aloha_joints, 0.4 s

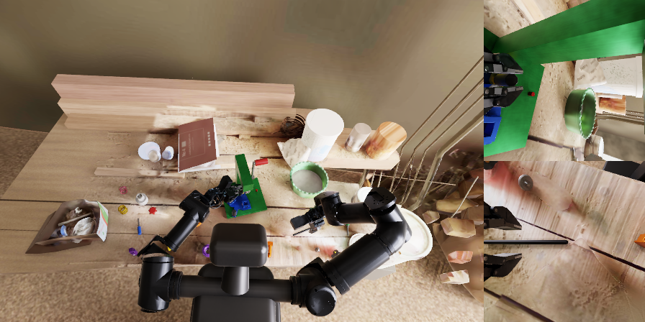R joints 56 -128 -12 -118 -21 17 32, 343 -347 51, 0 0 -100, 92 40 0, 35. L joints -19 21 -34 -92 16 30 -26, 527 -3 67, 51 -74 -44, -82 -57 0, 19. Camera -110 -7 1276, 56 0 -83, 4 -100 2
[-0.339, 0.359, -0.593, -1.608, 0.271, 0.528, -0.460, 0.18, 0.979, -2.232, -0.202, -2.058, -0.363, 0.291, 0.551, 0.33]

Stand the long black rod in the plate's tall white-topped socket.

[-0.313, 0.400, -0.578, -1.676, 0.293, 0.571, -0.461, 0.31, 1.103, -2.253, -0.249, -1.981, -0.363, 0.267, 0.502, 0.32]
